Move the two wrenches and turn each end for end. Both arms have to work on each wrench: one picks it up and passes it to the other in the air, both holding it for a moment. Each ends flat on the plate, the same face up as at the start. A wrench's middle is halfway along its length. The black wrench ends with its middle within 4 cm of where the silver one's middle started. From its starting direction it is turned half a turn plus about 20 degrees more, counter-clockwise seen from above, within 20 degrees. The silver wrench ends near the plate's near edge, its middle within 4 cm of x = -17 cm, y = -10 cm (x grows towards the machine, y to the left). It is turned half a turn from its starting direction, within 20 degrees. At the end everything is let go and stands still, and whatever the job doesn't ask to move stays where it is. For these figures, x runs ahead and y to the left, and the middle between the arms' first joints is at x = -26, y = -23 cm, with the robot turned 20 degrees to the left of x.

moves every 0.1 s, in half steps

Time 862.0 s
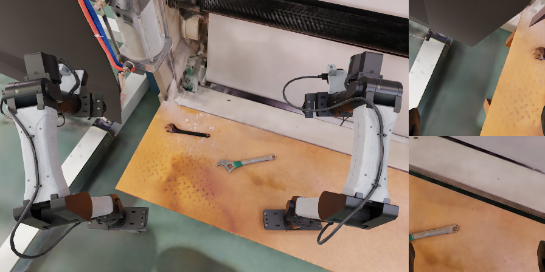C562 R586655355498589546600500503098 L410654355500588548600499501098

R489512498497488495460
R478524494492476491460
R459544490487456484476
R446556486483440479500
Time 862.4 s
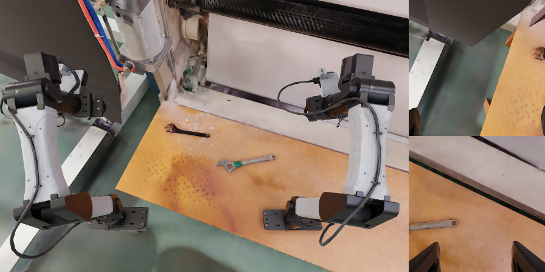C562 R583660354496592540599497517057 L410654355500588548600499501098

R440564484482430473500
R440562486484426473500
R442562487486426472500
R445562489488426472500
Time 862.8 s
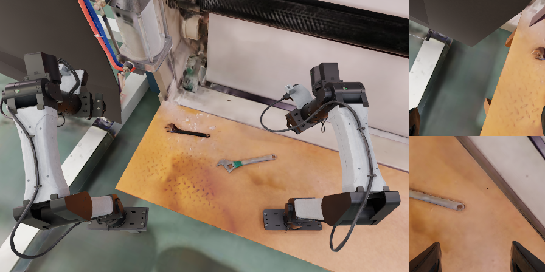C562 R571671351494596527584490553056 L410654355500588548600499501098

R445568489486426470500
R443572491484424471500
R443576491482426471500
R443580491482426471500
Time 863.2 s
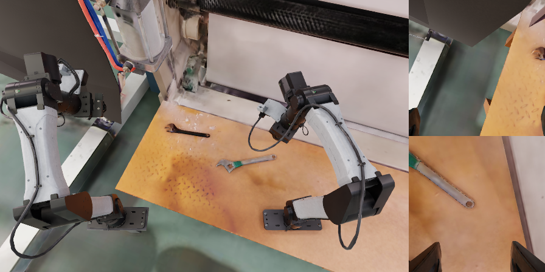C562 R561683348499599516555487582056 L410654355500588548600499501098

R443582489482426471500
R443584489482426473500
R441590490482426473500
R441596490482426473500
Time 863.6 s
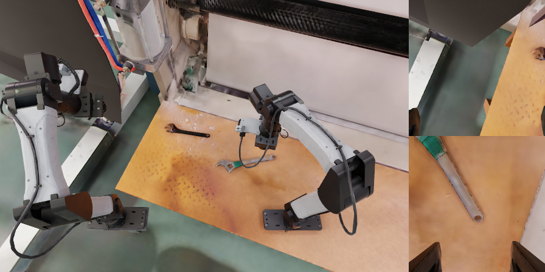C562 R550696346508599507518492598056 L410654355500588548600499501098

R438610488482430473500
R438622488482432473500
R455608491488452482500
R473586497494472489500
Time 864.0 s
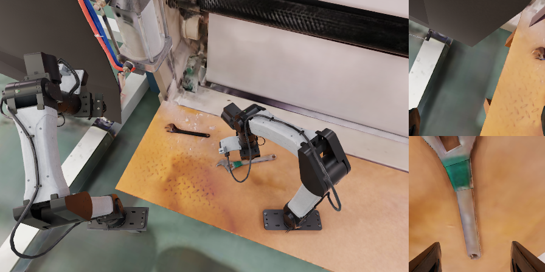C562 R540715343518598501485501599056 L410654355500588548600499501098

R490546502499488496500
R497520505502494498500
R502510500
R507508493497498496500
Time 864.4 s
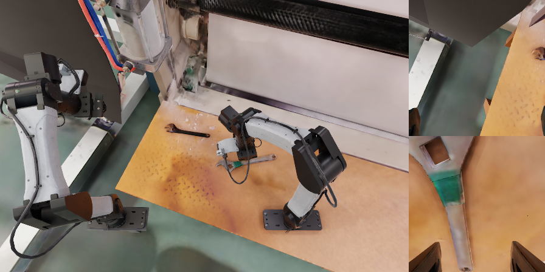C562 R538718345517598505483498599056 L410654355500588548600499501098

R508508488495498495500
R509508486493498495500
R508506488495498495500
R508504490495498495500
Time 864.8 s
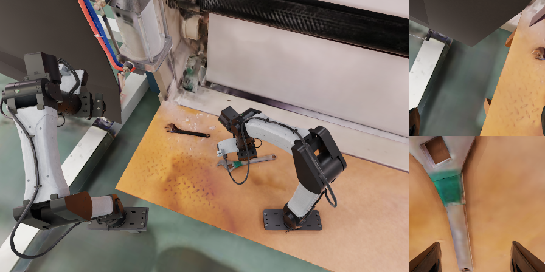C562 R539719345518598504482499598056 L410654355500588548600499501098

R506504491495498495500
R505502493
R503500495
hold
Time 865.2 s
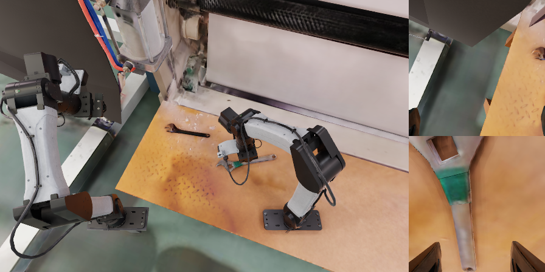C562 R540719344520598502482501598056 L410654355500588548600499501098

hold
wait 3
R498506492
R499514484500498502500
R498528482
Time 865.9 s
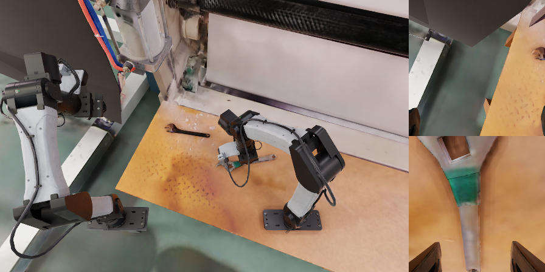C562 R541721341522598500480504598056 L410654355500588548600499501098

R496534489
R490538502507500507500
R487542507507502507500
R486538511507502507500
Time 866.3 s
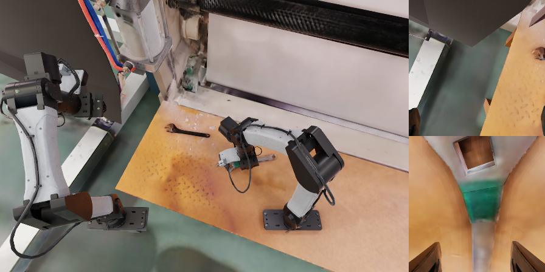C562 R541727339522598500479504598056 L410654355500588548600499501098

R486532513505502505500
R488518513505502505500
R490510510505502505500
R491506508505502505500
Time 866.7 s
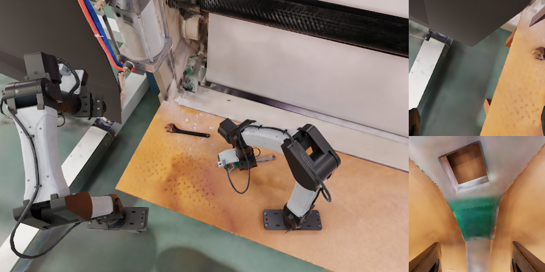C562 R540730340521598502479503598056 L410654355500588548600499501098

R493504506503504504500
R495502505
R495502505
R495502505
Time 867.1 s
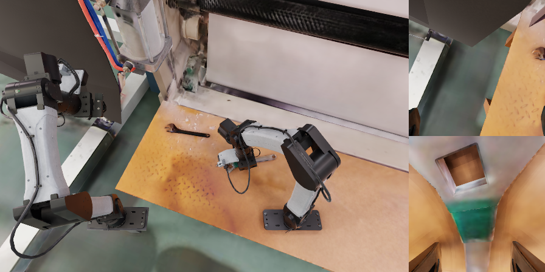C562 R540730340520598502479502598056 L410654355500588548600499501098

R495502503
hold
hold
hold
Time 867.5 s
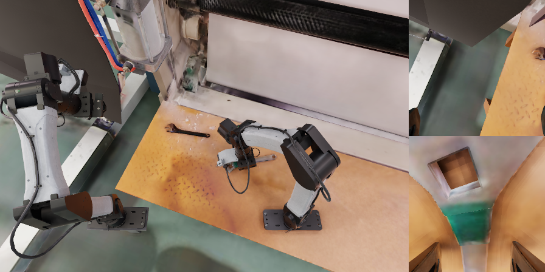C562 R540730341520598503480501598056 L410654355500588548600499501098

hold
R500506500
R500510500
R500510500
R502508500
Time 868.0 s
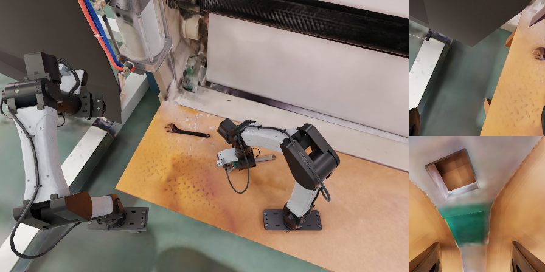C562 R540730341520598503480501598056 L410654355500588548600499501098

R502510500
R502508498
R502508498
R502508498
R502508498
R502508498
R502506498500498500478
R502504498500498500478
R503504495498498500460
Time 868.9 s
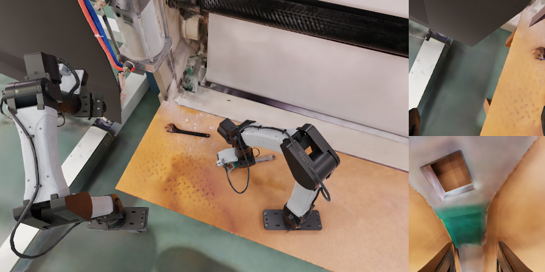C562 R539730341520598504480500598029 L410654355500588548600499501098

R503504495498498500466
R503504495498498500477
R503504495498500500477
R503504495498500500477
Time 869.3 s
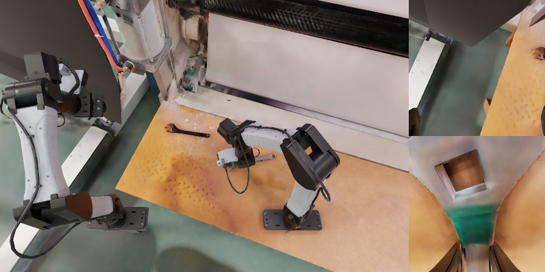C562 R540730341520598504480500598024 L410654355500588548600499501098

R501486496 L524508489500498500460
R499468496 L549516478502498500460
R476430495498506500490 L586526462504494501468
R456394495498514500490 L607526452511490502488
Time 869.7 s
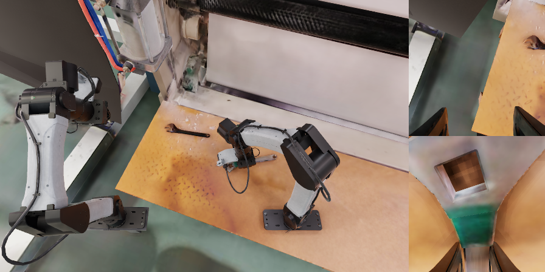C562 R539728340521598501481503598024 L421659350502589545600500496050

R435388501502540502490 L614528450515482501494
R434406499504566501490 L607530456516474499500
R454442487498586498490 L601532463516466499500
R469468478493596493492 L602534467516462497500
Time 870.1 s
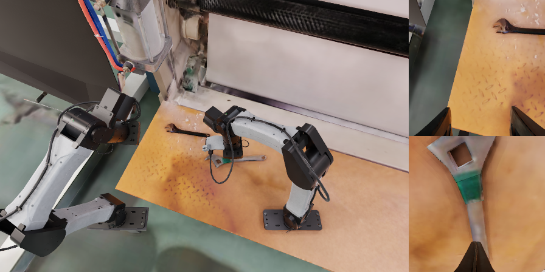C562 R527715343517599500509498600000 L444666339502588547600503492048

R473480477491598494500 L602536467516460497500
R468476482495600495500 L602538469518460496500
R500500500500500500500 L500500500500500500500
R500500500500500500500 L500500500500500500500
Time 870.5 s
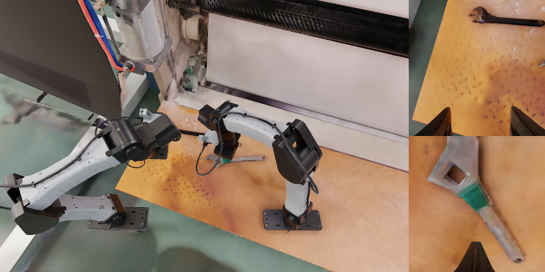C562 R524716341518598491538501592000 L457672334497588548600504498048

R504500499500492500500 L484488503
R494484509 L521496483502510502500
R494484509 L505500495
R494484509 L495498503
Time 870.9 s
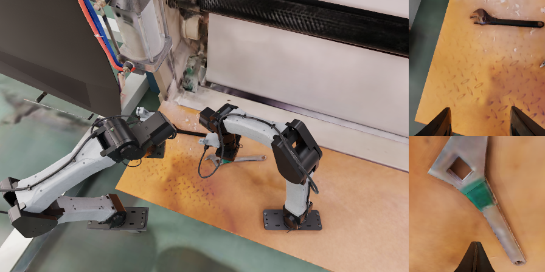C562 R524717340519598490536502593000 L459672333500588548600504493048

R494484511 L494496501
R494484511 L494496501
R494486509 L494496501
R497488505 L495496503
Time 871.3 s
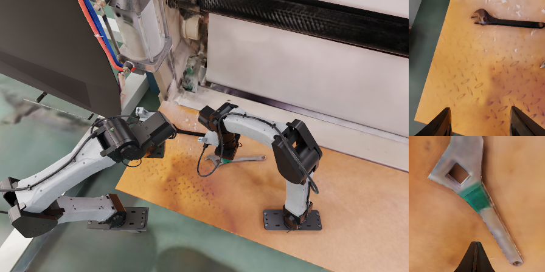C562 R523716341517598492537501593000 L458672333499588548600504494048

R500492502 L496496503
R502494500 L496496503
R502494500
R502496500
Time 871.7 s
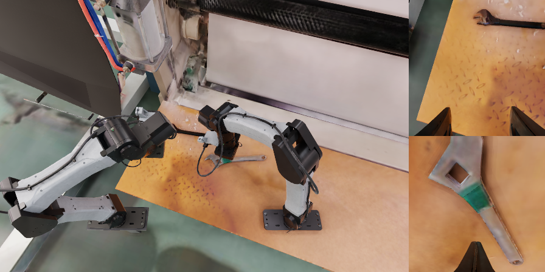C562 R523715341518598492537501593000 L458672333498588548600505495048

R502496500
hold
hold
hold
hold
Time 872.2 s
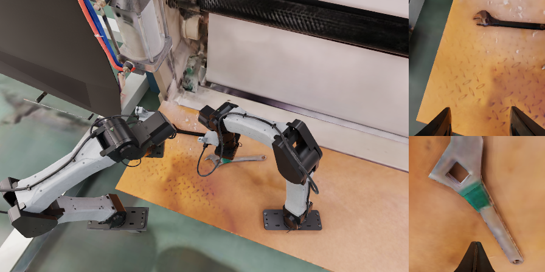C562 R523715341518598492537501593000 L458671333499587549600504495048

hold
hold
hold
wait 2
R505504503500490500540
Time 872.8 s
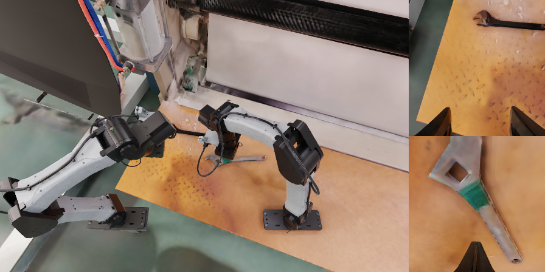C562 R523715341517598492537501593007 L458671333499587549600504495047

R507504505500480500540
R512508510502462500540
R517512511502450500516
R519516514502440500508
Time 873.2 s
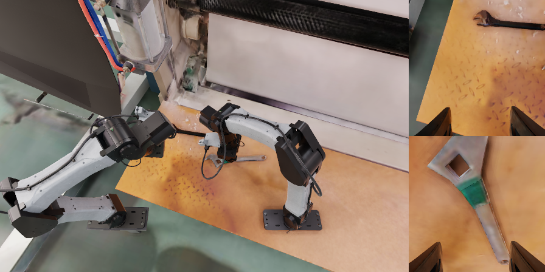C562 R525715342519598496522500598054 L458671333499587549600504495047

R520518520502436500500
R517520521502446500500
R512522520502456502500
R505518515502470502500
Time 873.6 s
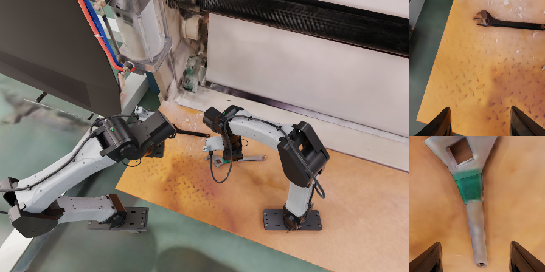C562 R528717344520598500498500600054 L458671333499587549600504495047

R502514510502482502500
R500508508502490502500
R501508506500494502500
R503508504
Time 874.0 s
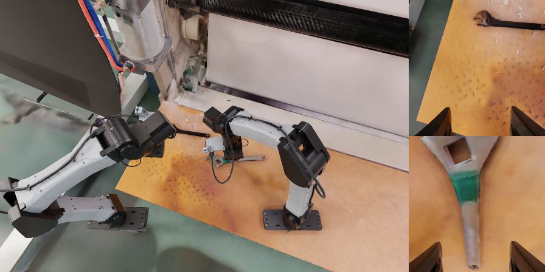C562 R528717345519598502494499600054 L458671333499587549600504495047

R502508502
R502506500
hold
hold
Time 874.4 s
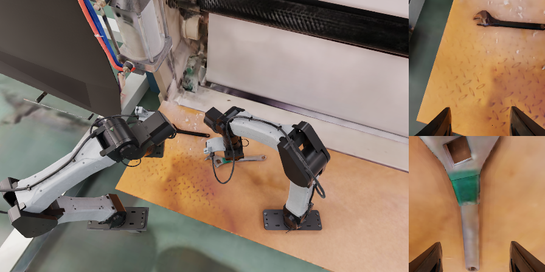C562 R528718345519598502492499600054 L458671333499587549600504495047

hold
hold
hold
R503512495498500498500
R506522491495500497500
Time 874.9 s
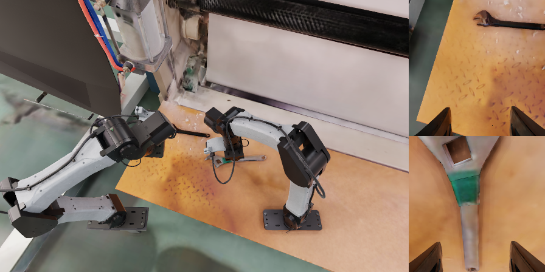C562 R528719345519598502492499600054 L458671333499587549600504495047

R506536491
R503546495
R500556498
R498562500
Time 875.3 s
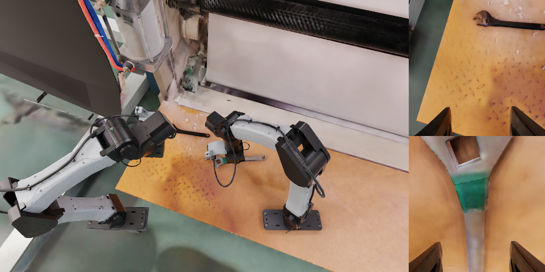C562 R529723343519598502492499600054 L458671333499587549600504495047

R498558502
R498550502
R496534503
R498526500
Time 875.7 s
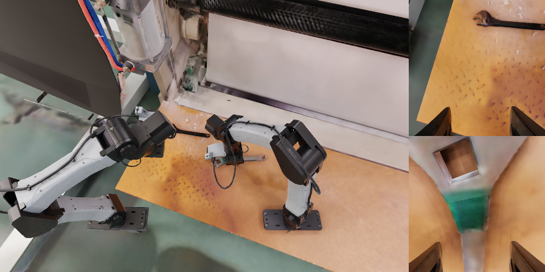C562 R529728344518598503492499600054 L458671333499587549600504495047

R500522498
R503522495495500495500
R505522495495500495500
R505520493495500495500
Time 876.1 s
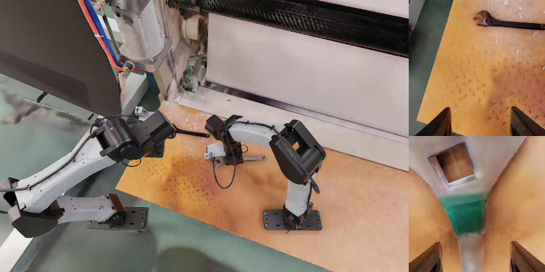C562 R529729344518598503492499600054 L458671333499587549600504495047

R505518493495500495500
R501510496
hold
hold
hold
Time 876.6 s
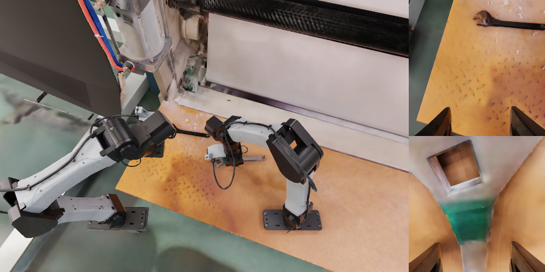C562 R529730344520598501492500600054 L458671333499587549600504495047

R500502500498500500480
R500502500498500500480
R500502500500500500489
hold
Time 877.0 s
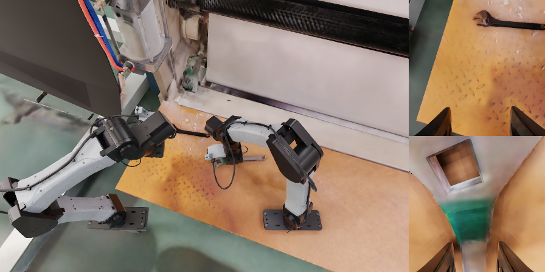C562 R529730344520598501492500600035 L458671333499587549600504495047

hold
hold
R500502498498500500465
R500502498498500500465
R498500498498500500478
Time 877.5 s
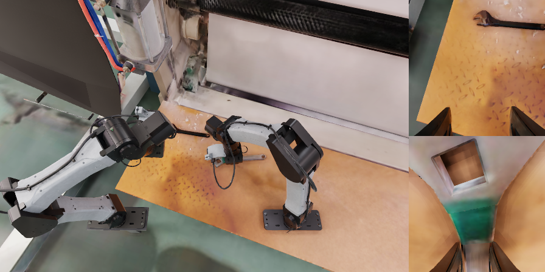C562 R529730344520598501492500600023 L458671333499587549600504495047

R500500498498500500477
R500500498498500500477
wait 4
R497480496
R495462497
R476424493498512500490
R454386493502522500490
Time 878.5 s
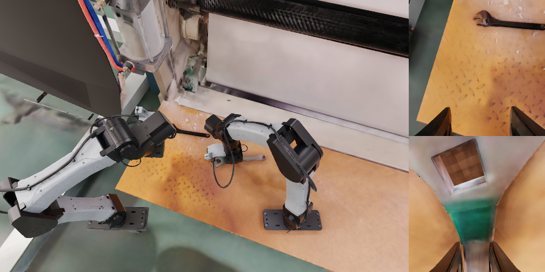C562 R528726343520598498494503600023 L458671333499587549600504495047

R442390493504550501490 L522508487502498500500
R443414481504572499490 L542516477502496500500
R463450469497592495490 L578532462506490499500
R475468466494602491490 L595542456508480498500
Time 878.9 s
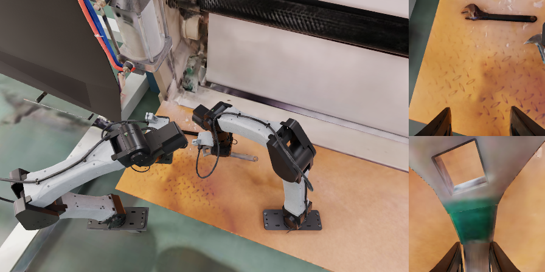C562 R518716344518598494525501597023 L467675328499588548600505492047

R474470473497606495490 L605546454512474498500
R467466478502606498490 L606544458515468495500
R462466481504606499490 L605544462519466492500
R460470484504606499490 L603546465519468492500
